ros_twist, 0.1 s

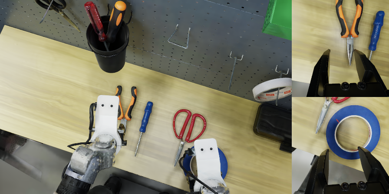R 235 -137 74, 32 15 -94, 46 -89 1, 45. L 278 111 74, 47 12 -88, 24 -97 -1, 37. Camera 159 -20 964, 24 8 -97, 33 -94 0

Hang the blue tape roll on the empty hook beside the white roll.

right_twist: {linear: {x: -0.030, y: 0.050, z: 0.000}, angular: {x: -0.12, y: 0.26, z: 0.23}}
right_gripper: {position: 0.044}
left_twist: {linear: {x: 0.002, y: -0.044, z: 0.009}, angular: {x: -0.09, y: 0.24, z: 0.10}}
left_gripper: {position: 0.036}
